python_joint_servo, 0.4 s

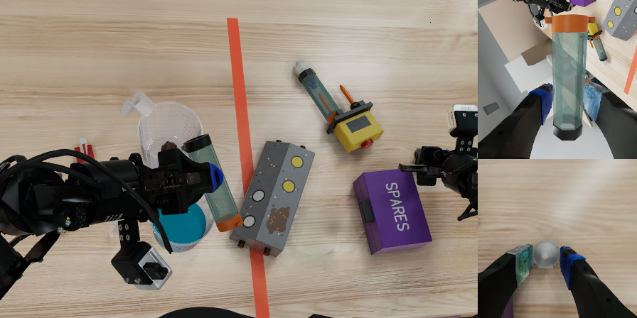R joints 19 40 -39 52 55 0 -18, 350 -297 30, 60 -1 -80, -2 -100 0, 22. L joints -37 -88 67 114 51 20 -34, 223 108 271, 26 -86 -44, 21 49 -84, 27. Camera 1 202 865, 37 -20 -91, -8 -98 18
right.servo_j([0.337, 0.694, -0.684, 0.904, 0.958, -0.008, -0.318])
right.gripper.move(0.022)
left.servo_j([-0.649, -1.535, 1.165, 1.986, 0.883, 0.341, -0.599])
left.gripper.move(0.027)

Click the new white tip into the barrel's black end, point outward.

right.servo_j([0.290, 0.852, -0.643, 1.180, 1.051, -0.035, -0.486])
right.gripper.move(0.000)
left.servo_j([-0.671, -1.441, 1.149, 1.943, 0.960, 0.339, -0.734])
left.gripper.move(0.000)
